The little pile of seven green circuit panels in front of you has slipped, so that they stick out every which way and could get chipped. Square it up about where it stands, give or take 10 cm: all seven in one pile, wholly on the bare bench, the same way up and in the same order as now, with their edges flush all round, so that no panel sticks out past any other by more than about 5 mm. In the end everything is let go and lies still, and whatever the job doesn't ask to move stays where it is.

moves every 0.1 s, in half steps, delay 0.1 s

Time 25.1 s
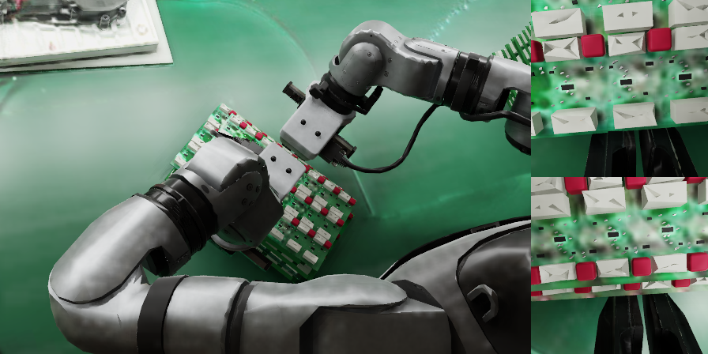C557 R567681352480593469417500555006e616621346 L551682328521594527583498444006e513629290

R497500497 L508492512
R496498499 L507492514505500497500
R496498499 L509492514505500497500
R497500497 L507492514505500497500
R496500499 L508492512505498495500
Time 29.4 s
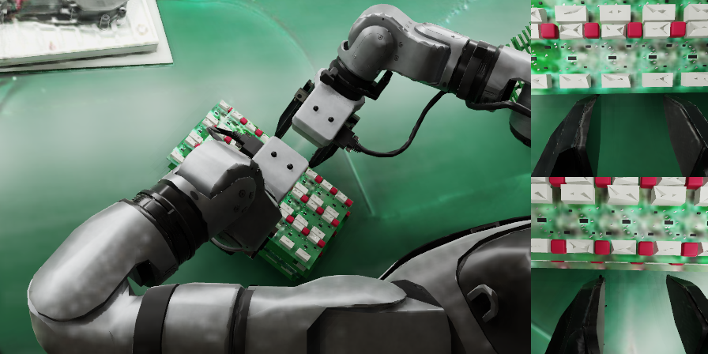C557 R568677354480592465414501551043e616619347 L550676327523592533583498445043e509625286

R509494525505510497500 L495506487493502503500
R509494523504508499500 L492506488493502503500
R507496516504506499500 L494506490
R506498512 L495504493
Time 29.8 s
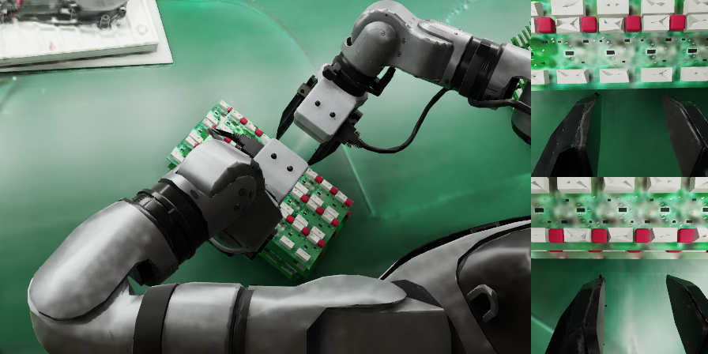C557 R569676355480592467415501553043e617619347 L550676326523592531583498444043e509625286

R503500507 L497502495
L498502498
hold
hold
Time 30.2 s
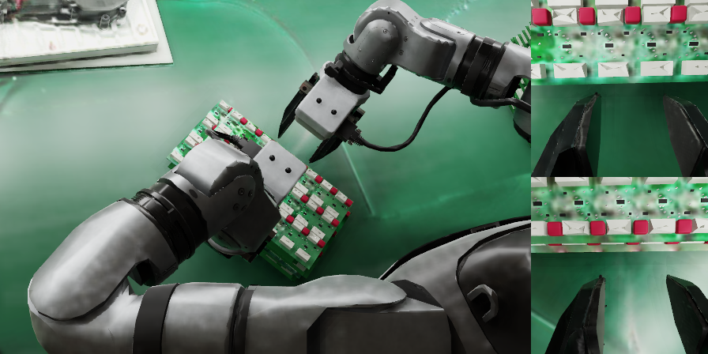C557 R570676356480592468416501554043e617618347 L549676325523593530583498444043e509625286

hold
hold
R498500498500500500537 L502500502500500500537
R495500493500500500537 L505500507500500500537
R494498490500500500523 L506498510502500500523
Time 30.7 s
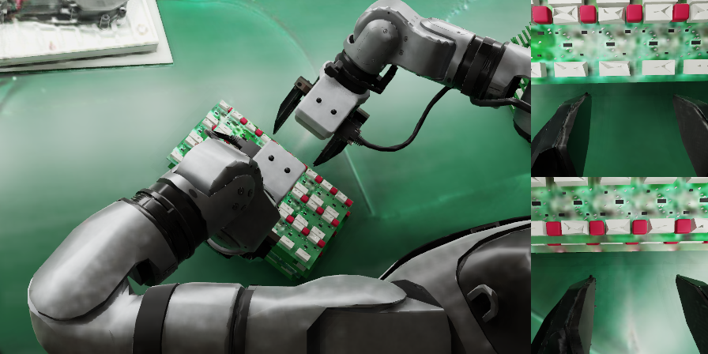C557 R569676356480592468416501555066e617618347 L549676325522593530583498444066e509625286

R494500488500500500505 L508498510500500500505
R494500488 L508498508
R496500489 L508498508
R496502489 L508498508
